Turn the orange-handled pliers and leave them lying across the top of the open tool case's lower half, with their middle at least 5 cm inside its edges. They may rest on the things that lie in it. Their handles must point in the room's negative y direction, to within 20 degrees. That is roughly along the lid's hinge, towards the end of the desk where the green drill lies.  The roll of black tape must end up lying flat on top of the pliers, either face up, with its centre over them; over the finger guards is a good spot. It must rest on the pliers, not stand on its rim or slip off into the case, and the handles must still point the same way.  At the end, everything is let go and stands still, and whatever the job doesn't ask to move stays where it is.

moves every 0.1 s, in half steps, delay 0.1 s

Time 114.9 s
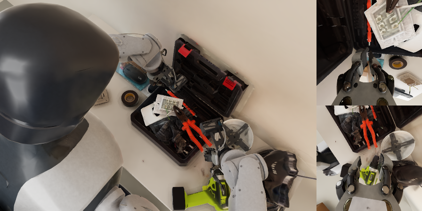C564 R547760340481582554595501532051e546697228 L507783413527596502433520429000e413711406

L512508501
L509504501e510484507
L504502501e504484508
L499500504
L498500503
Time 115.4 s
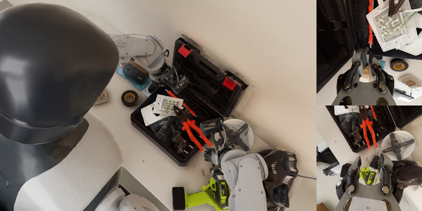C564 R547760340481582554595501532051e546697228 L509784413527596502432520429000e415709407

hold
hold
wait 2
L502514501
L502526501
L499536502
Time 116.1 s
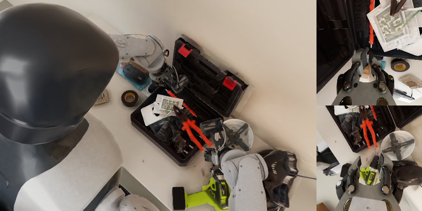C564 R547760340481582554595501532051e546697228 L509786414527596503432521429000e415710406

L498538499
L498534499
L498530499e507496500
L505518493e512492501
L500500500
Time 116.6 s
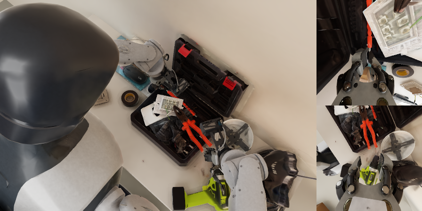C564 R547760340481582554595501532051e546697228 L510792413528596502433521429000e416711405

L500500500500500500500
L493500510
L495502504
L495502504
hold
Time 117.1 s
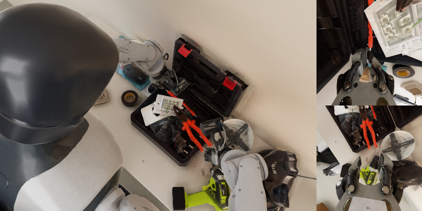C564 R547760340481582554595501532051e546697228 L509791414528596502433521429000e417710406

hold
L498500499504500505500
L499500502507498507500
L501498503513496513500
L501496503516496519500
L502496501516496516500
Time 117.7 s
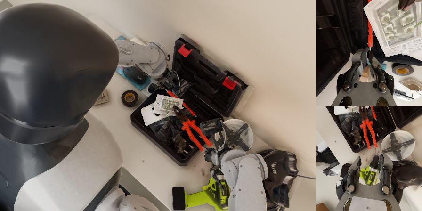C564 R547760340481582554595501532051e546697228 L508791415520597509433521429000e419709405

L504496501511496512500
L503502499505498506500
L504506501
L502508501e506492502
L500508500e506492502
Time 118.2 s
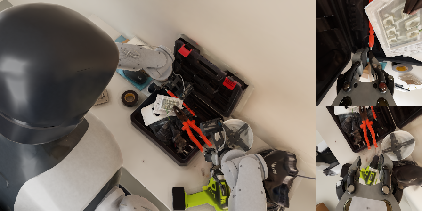C564 R547760340481582554595501532051e546697228 L509792415513598516433521429000e425709403

hold
L501502503
L503502499
L505502496
L507502493
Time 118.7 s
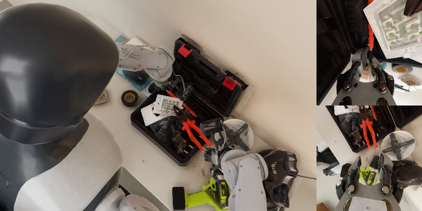C564 R547760340481582554595501532051e546697228 L510792414513598516433521429000e426708403

L508502491
L510502490
L511502488
L507502493
L506502495
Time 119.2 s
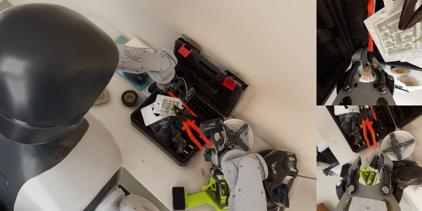C564 R547760340481582554595501532051e546697228 L512792412514598516433521429000e428709401

L506502495
L508500491
L508500491
L508500491
L507500493
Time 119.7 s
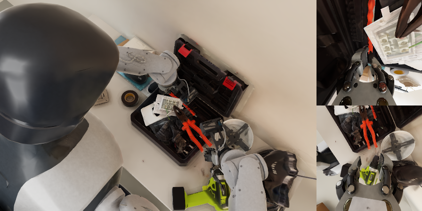C564 R547760340481582554595501532051e546697228 L514793410513598516433521429000e430709400

hold
hold
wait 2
L493500507
L484498513502500504500
L479498517504500505500
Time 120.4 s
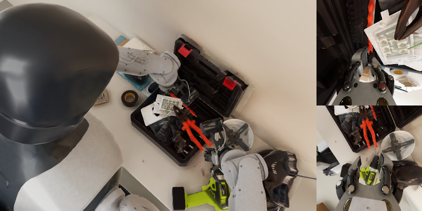C564 R547760340481582554595501532051e546697228 L513793411512598517433521429000e430709400

L481496514
L486498510502500501500
L490500508
L492500504502500501500
L488498506
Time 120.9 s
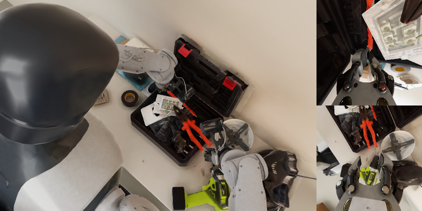C564 R547760340481582554595501532051e546697228 L510792414511598519433521429000e428708402

L491498506501500503500
L496502502
L500506500
L498508499
L498508499
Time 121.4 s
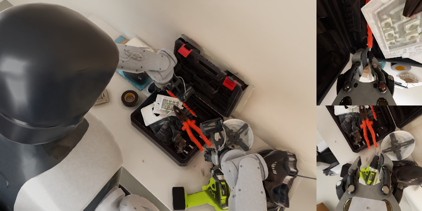C564 R547760340481582554595501532051e546697228 L509792414510598519432521429000e428708402

L498508499
L498510499
L497508498
L496508499e502494504
L496508499e501494503
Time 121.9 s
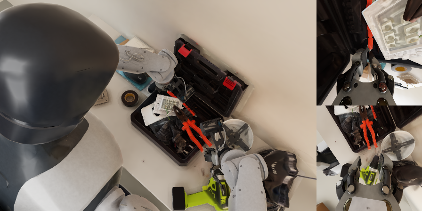C564 R547760340481582554595501532051e546697228 L510793414510598519433521429000e428708402

L494506501
L493506500
L492506502
L494506501
L494506501
L494506501
L494506501
L494506501
L494506501
L494506501
L497504498
L499504494
L503504492
L505504489
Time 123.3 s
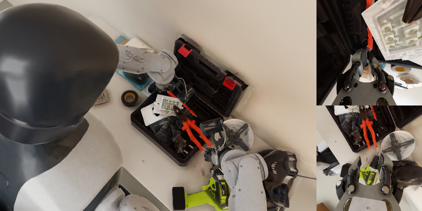C564 R547760340481582554595501532051e546697228 L510793414510598520432521429000e429707402

L505504489
L507502490
L510500490
L508500491
L506498492
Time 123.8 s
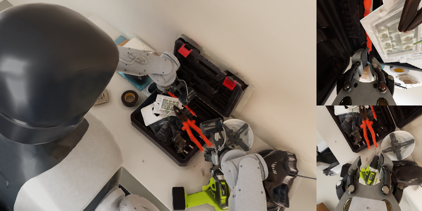C564 R547760340481582554595501532051e546697228 L511794412509598520432520429000e431708400

L503498495
L503498495
L503498495
L503498495
L503498495
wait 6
L507500497
L511498495
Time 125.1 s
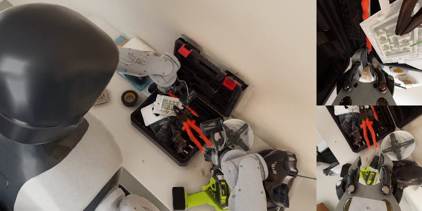C564 R547760340481582554595501532051e546697228 L512793411509598519432520429000e431708400

L512498494
L509500494
L508500496
L508500496
L509502497
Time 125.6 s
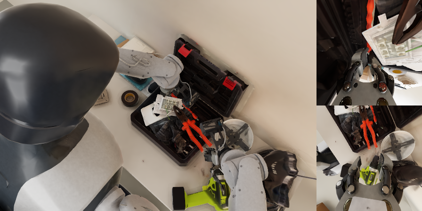C564 R547760340481582554595501532051e546697228 L514793409509598519432521429000e434708398

L508502496
hold
hold
hold
hold
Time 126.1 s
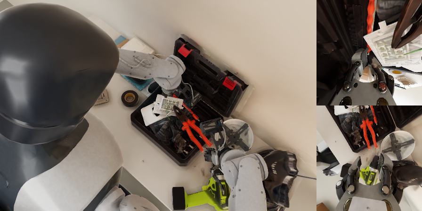C564 R547760340481582554595501532051e546697228 L516793408509598519432521429000e435708398

hold
hold
hold
hold
hold
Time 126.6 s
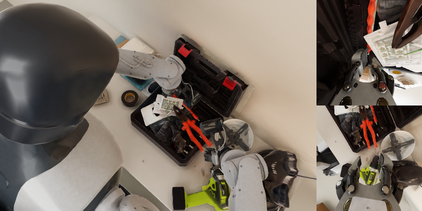C564 R547760340481582554595501532051e546697228 L516793408509598519432521429000e435708398

hold
hold
hold
L496480502
L495462504
L491440503499500497500
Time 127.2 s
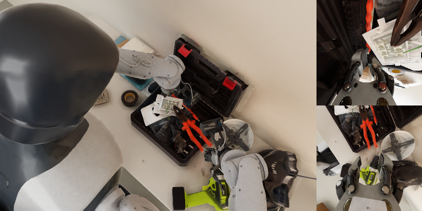C564 R547760340481582554595501532051e546697228 L514791408508598519433520429000e432707400

L486432503499500494500
L463450501489494488514
L445472499479490481507e406482552
L428490499476488481507e391488546
L426496498478490482500
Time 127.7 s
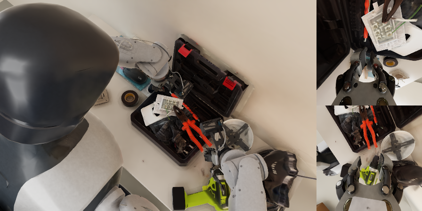C564 R547760340481582554595501532051e546697228 L503781408518598508439517422006e416704408

L452498496485494487500
L451502498486494488526
L444502493480492484526
L450506499485492490516
L451506498485492490528
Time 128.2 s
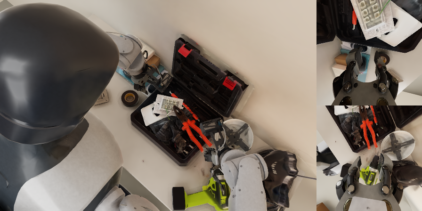C564 R547760340481582554595501532051e546697228 L489783408529596495447511416034e394703412

L448504491480492484525
L447508500486492488516
L455506498488494489526
L465502495488496489524
L463504501490496493515
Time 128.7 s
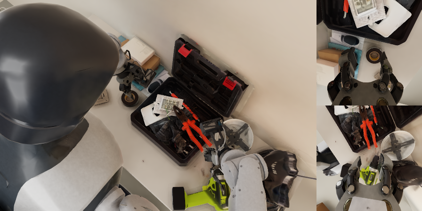C564 R547760340481582554595501532051e546697228 L478785406541590484453505412080e379702410

L473502496490496493500
L483500500495498494500
L486500500496498495514
L489498498496498495514
L488498499497498498509
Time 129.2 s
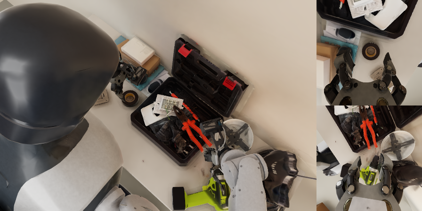C564 R547760340481582554595501532051e546697228 L473786406545587479456502410094e372700409

L488498499497500498500
L492496497496500495500
L491498499496498495500
L491498499
L496498499
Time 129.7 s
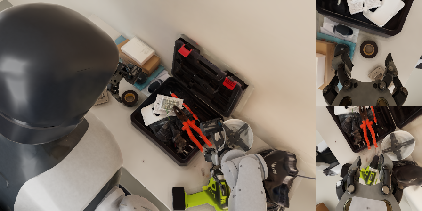C564 R547760340481582554595501532051e546697228 L470786406547585477457500410095e370699408

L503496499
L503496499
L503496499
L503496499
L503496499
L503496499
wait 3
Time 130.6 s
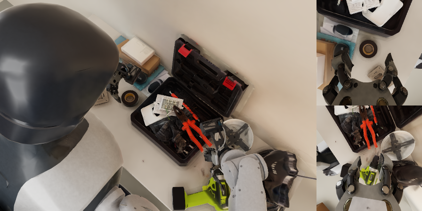C564 R547760340481582554595501532051e546697228 L470786405548585477457500410095e369699408

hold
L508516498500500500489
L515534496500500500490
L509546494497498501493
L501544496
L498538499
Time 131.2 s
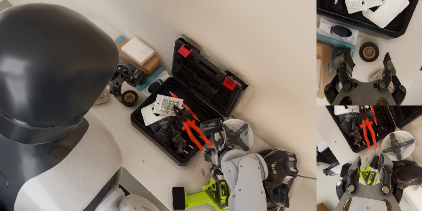C564 R547760340481582554595501532051e546697228 L472792405548584477457500410086e372702408

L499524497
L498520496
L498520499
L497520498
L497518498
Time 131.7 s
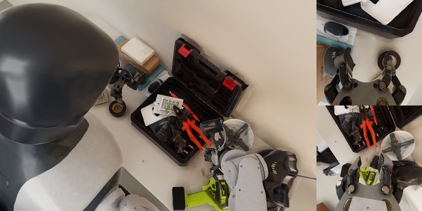C564 R547760340481582554595501532051e546697228 L472797405548584477457500410086e374704407

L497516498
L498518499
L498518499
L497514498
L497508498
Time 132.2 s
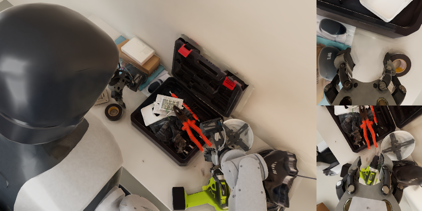C564 R547760340481582554595501532051e546697228 L472800405548584477457500410086e375706407

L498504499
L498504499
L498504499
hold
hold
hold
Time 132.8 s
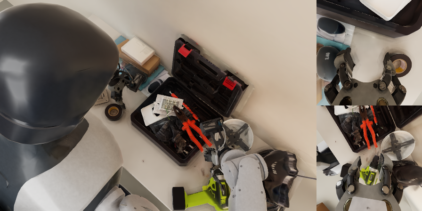C564 R547760340481582554595501532051e546697228 L472800405548585477457500410086e375705407

hold
L500480500
L500458500
L493432493501506498500
L485422483501510498500
L468450466501516498500
L455482452501522498500
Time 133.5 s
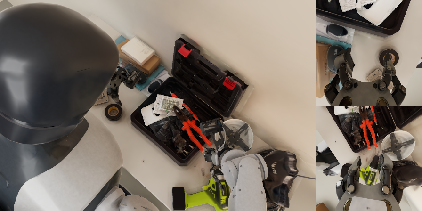C564 R547760340481582554595501532051e546697228 L468788401547585474452500412086e369700407

L446502448500524500500
L447508447499526502504
L452512453499524502500
L468510468500514500500
L484520484
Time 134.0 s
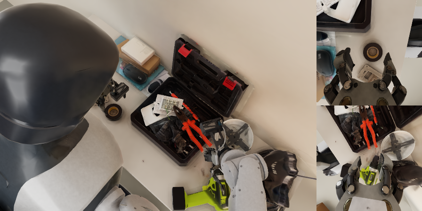C564 R547760340481582554595501532051e546697228 L457790390541585466436500423089e364697406

L494530491
L493532493
L495520497
L498516499
L500516500
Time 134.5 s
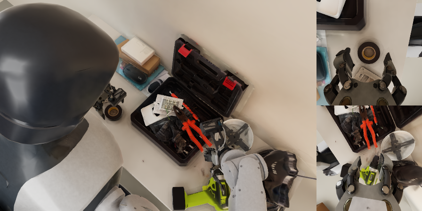C564 R547760340481582554595501532051e546697228 L456795389541585466435500424089e364698405

L498516499
L498514499
L500512500
L500512500
L500512500
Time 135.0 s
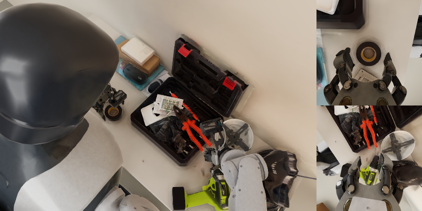C564 R547760340481582554595501532051e546697228 L456799389541585466435500424089e365700405

L500510500
L500506500
hold
hold
hold
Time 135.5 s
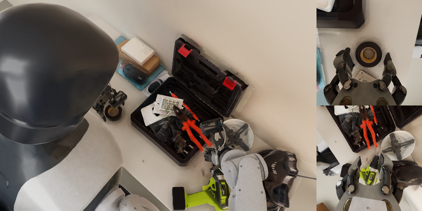C564 R547760340481582554595501532051e546697228 L456800389541585466435500424089e366701405

L500500500500500500460
L500500500500500500460
L500500500500500500460
L498500499499502502460
L498500499500502500460
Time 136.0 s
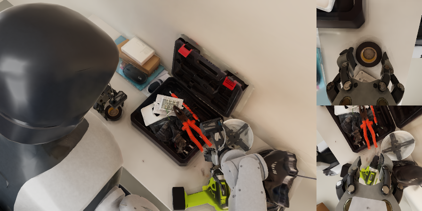C564 R547760340481582554595501532051e546697228 L456800389541585466435500424074e366701405

L500500500500500500460
L501480498
L503458499
L510424500
L513404502
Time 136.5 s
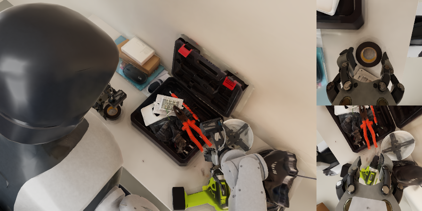C564 R547760340481582554595501532051e546697228 L455795388540585465436499424074e365699406

L534398497501498498490
L551402494
L568436486501494496490
L576470484503490495490
L571488478501490498490
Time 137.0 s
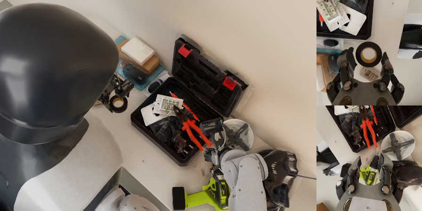C564 R547760340481582554595501532051e546697228 L467777386542586469441500419074e367695408

L574488478501492498490
L576492482501490498490
L578494481501490498490
L548494490
L548494490501494498490
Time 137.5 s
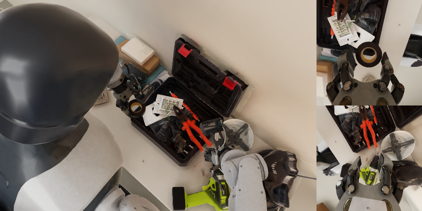C564 R547760340481582554595501532051e546697228 L483776381544586473447500415074e380703410

L560498490500490500490
L574494481499492497490
L573494485501490498490
L575494483503490499490
L578492481501490498490
